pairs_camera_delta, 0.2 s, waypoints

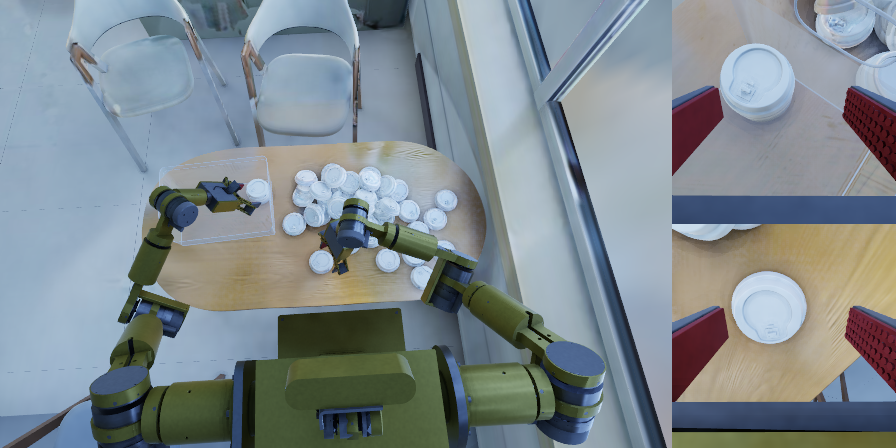R -22 112 1202, -20 43 88, 45 84 -31, 81. L -283 -94 1238, 42 -9 90, 69 68 -25, 81. Camera 1234, -1 -33 -94

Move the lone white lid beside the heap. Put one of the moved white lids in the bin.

R: position x=+109 y=-11 z=-19 rotation rx=+0.0 ry=-4.8 rz=-13.5 grip=+2 | L: position x=-2 y=+85 z=-51 rotation rx=-0.7 ry=-0.3 rz=+0.0 grip=+2
